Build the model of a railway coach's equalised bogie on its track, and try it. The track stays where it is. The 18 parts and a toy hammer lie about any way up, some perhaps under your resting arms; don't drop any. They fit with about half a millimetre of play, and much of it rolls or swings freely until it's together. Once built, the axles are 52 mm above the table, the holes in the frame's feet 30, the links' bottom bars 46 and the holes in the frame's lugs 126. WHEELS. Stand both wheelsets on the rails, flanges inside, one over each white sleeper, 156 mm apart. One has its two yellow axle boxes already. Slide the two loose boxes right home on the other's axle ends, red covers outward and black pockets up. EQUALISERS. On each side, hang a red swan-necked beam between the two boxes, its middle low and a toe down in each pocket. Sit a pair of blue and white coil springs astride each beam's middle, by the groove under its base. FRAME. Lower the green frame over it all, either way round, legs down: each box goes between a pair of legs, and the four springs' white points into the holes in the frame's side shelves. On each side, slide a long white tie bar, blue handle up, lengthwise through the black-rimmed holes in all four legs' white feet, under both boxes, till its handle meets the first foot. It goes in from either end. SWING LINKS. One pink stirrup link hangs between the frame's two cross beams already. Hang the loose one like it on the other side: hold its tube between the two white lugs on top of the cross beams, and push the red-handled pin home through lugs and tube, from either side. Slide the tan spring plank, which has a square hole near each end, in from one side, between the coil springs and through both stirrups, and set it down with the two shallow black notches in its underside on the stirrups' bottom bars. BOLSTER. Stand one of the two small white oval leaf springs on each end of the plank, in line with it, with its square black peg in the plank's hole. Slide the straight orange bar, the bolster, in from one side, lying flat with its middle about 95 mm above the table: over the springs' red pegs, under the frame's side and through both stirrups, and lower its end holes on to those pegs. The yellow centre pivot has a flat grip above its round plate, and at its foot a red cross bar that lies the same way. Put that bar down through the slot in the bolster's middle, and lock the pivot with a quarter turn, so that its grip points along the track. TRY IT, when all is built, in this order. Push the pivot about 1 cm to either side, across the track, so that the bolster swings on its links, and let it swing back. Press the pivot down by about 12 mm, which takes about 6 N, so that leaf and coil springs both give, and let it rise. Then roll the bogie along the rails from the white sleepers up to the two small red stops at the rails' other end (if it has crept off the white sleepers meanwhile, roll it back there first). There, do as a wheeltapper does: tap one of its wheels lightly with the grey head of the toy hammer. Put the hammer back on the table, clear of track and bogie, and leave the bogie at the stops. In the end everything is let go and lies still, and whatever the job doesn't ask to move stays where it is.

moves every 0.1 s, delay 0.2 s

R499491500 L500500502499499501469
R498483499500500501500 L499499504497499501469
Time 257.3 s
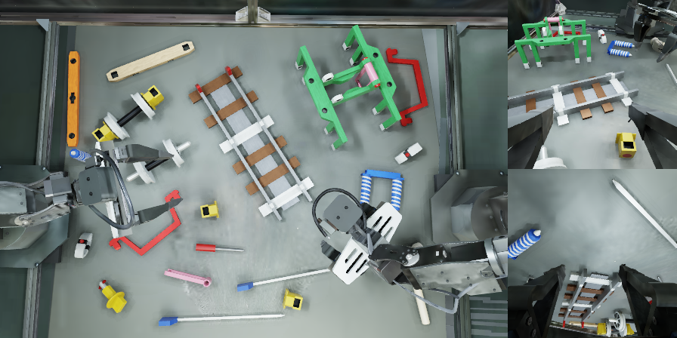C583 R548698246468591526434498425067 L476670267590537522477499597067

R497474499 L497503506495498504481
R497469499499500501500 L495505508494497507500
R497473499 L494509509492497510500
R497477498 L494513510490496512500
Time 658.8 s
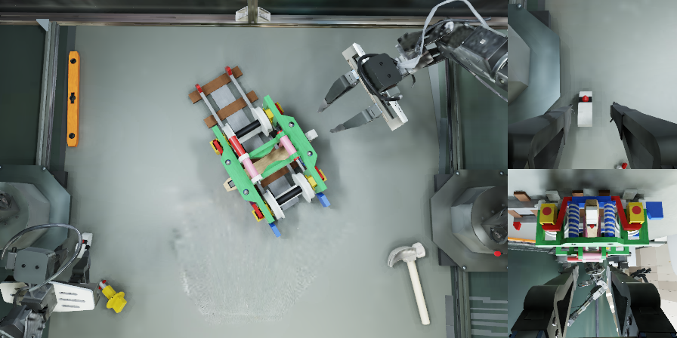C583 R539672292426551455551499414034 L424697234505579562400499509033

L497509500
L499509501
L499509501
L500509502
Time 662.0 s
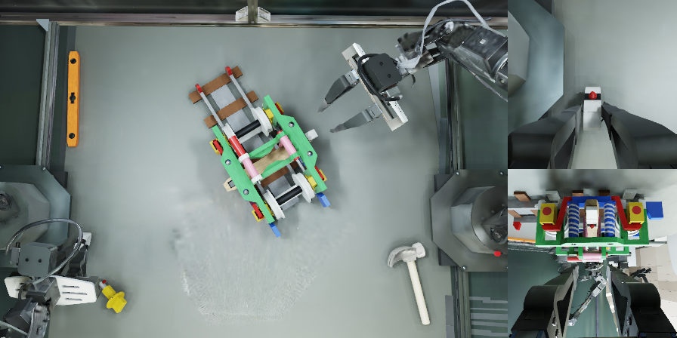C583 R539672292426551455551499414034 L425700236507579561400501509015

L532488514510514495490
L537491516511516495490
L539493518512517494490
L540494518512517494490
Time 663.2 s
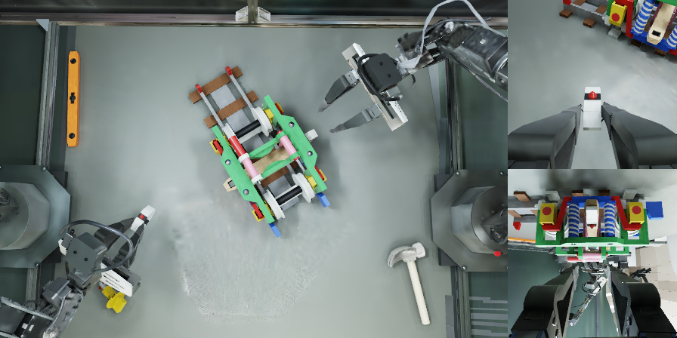C583 R539672292426551455551499414034 L456692249549553569416508554015

L526495510507511496490
L532494511509514495490
L524496510507510496490
L525496510508511496490
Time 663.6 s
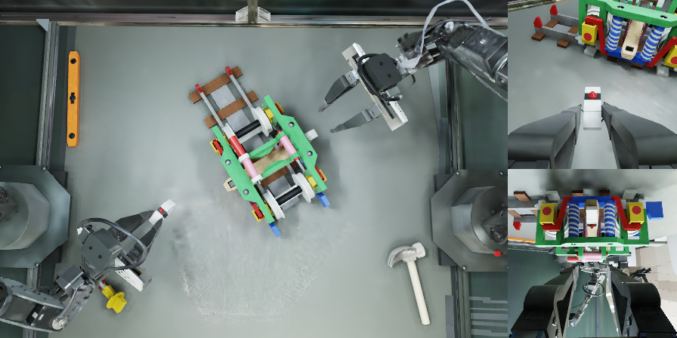C583 R539672292426551455551499414034 L467691253563542565426507567015

L531494509509515495490
L524495509507511497490
L522496509507509498490
L523496507506510497490
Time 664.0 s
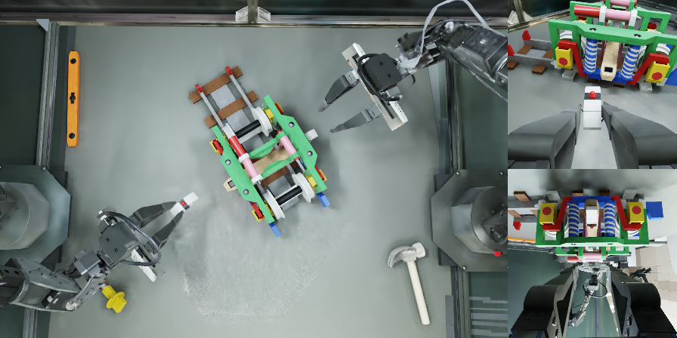C583 R539672292426551455551499414034 L476689257573534559436504577015

L522496509506509497490
L514497506504506498490
L511498503503504498490
L511498503502504498490
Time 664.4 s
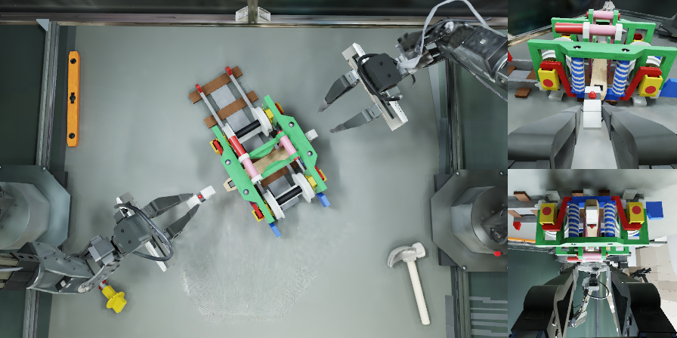C583 R539672292426551455551499414034 L482689259579528555443501582015

L511498505502503499490
L510497505502502499490
L510496502502502498490
L511496502501502498490
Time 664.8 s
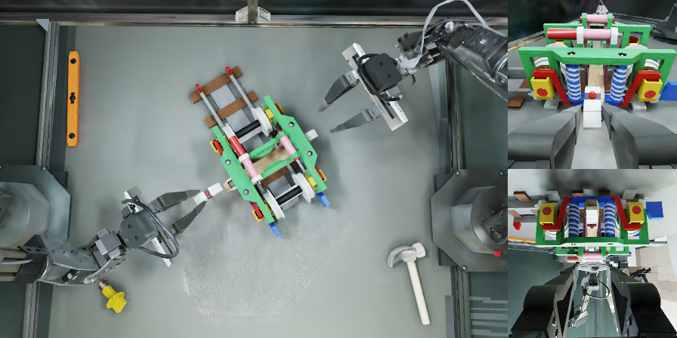C583 R539672292426551455551499414034 L485689261581527552446499584015

L511496503
L511495503
L508496501
L507495499
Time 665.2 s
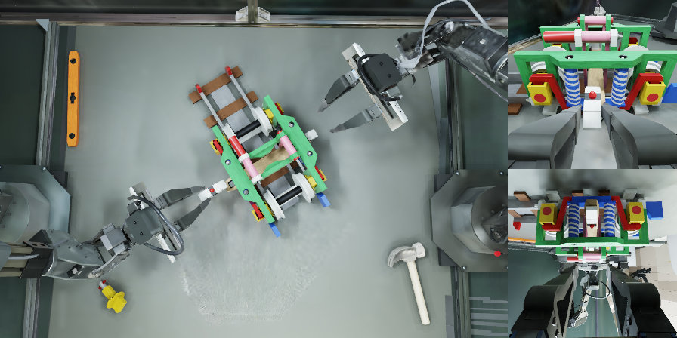C583 R539672292426551455551499414034 L487689262582526552447499585015

L505496499
L505495498
L505495498
L504495499
L503497499
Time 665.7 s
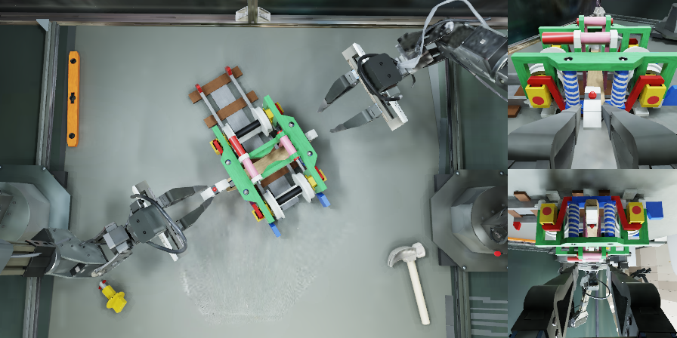C583 R539672292426551455551499414034 L488689262582526551447499585015

L502497499
L501498499
L500498500
hold
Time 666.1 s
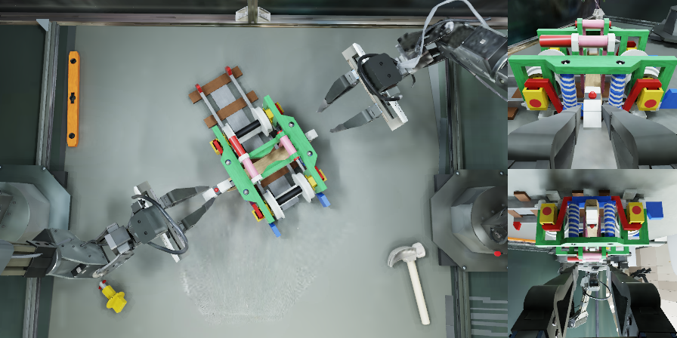C583 R539672292426551455551499414034 L489688262582525551447500585015

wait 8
L500501500
hold
hold
hold
hold
hold
hold
hold
L501503502500500501490
L504503502499501502490
L506504503
L508503504
L509502504
L509503505
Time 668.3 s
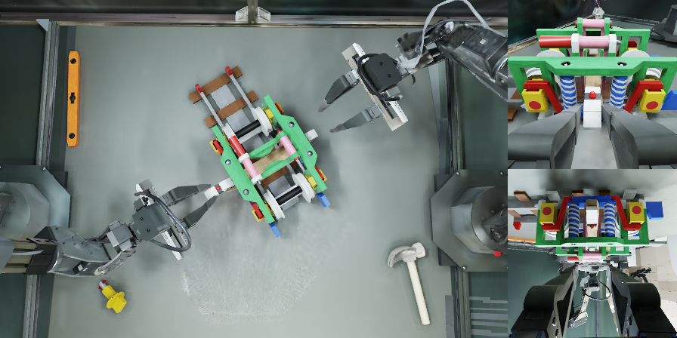C583 R539672292426551455551499414034 L490688263582526551447500585015

L506502503
L506502503
L507503503
L507502503
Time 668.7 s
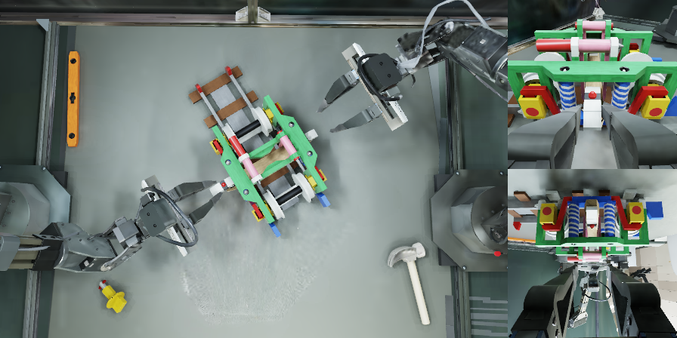C583 R539672292426551455551499414034 L492689264582526551448500585015

L507502504
L507502504
L506502502
L503502501
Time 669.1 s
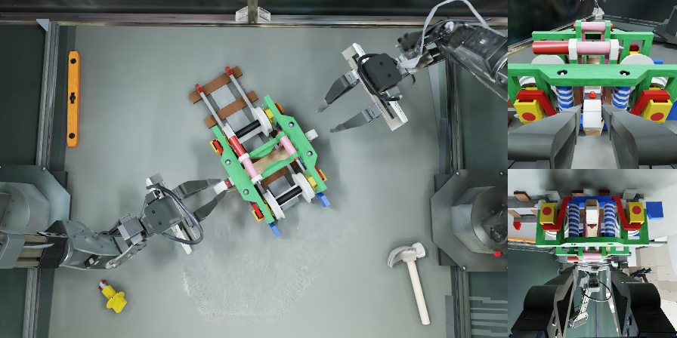C583 R539672292426551455551499414034 L494689266582526551447500585015

L502502500
L502502500
L502502500
L501502500
hold
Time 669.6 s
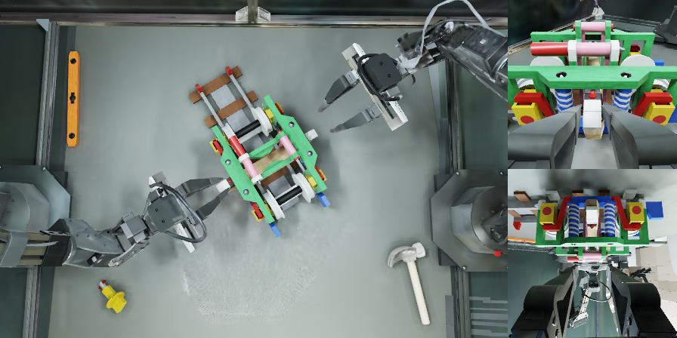C583 R539672292426551455551499414034 L495689266582527550448500585015

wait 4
L500502500
L500504499
L501504499
L501504500
L501504499
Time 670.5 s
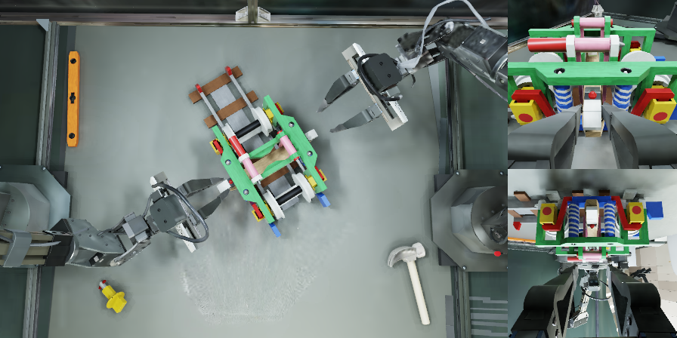C583 R539672292426551455551499414034 L495691266582527550448499585015

L500504500
L500502500
hold
hold
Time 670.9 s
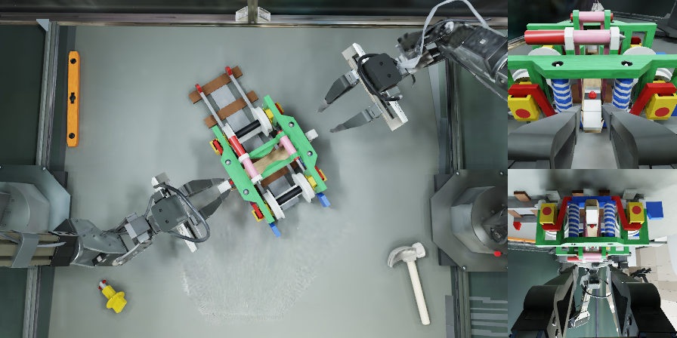C583 R539672292426551455551499414034 L495693266582527550448499585015

hold
hold
hold
hold
hold
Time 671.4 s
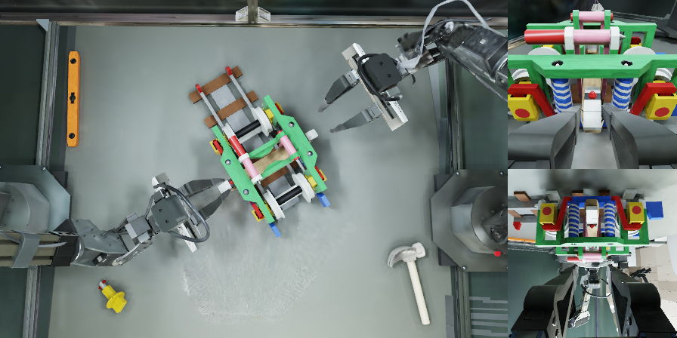C583 R539672292426551455551499414034 L495692266582527550448499585015

L500500499500500500527
L500500499500500500527
L499500500500500500520
hold
hold
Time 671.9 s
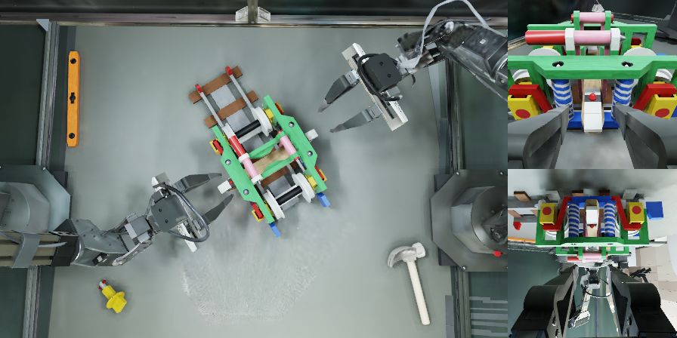C583 R539672292426551455551499414034 L495692266582527551448499585040

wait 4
L496496498
L492491496
L489483496
L487478497500499500500
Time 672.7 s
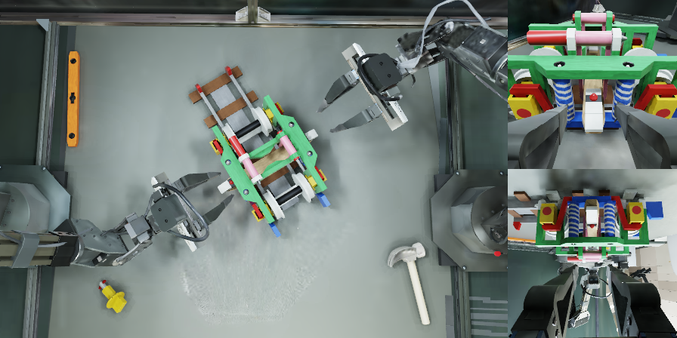C583 R539672292426551455551499414034 L494690266582526551447500585040

L487475509497496498500
L487475520494494496500
L484480528491494496500
L482486531489494496500
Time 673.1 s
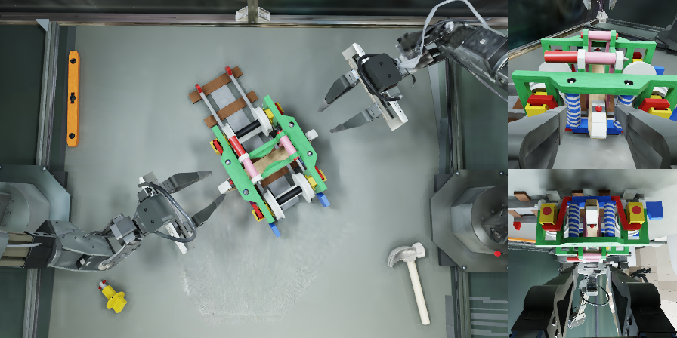C583 R539672292426551455551499414034 L490682269580526553443506582040

L486491523491496497500
L486496516491498499500
L486498513491499499500
L486500513492499499500
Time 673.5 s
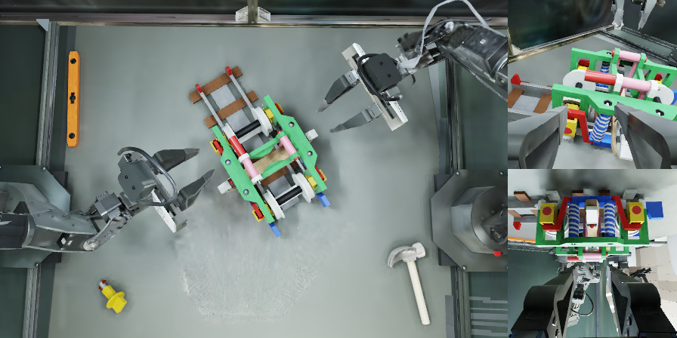C583 R539672292426551455551499414034 L486678276579529554440517578040

L489501511494500500500
L493501506496500500500
L494502505497500501500
L494502504496501501500
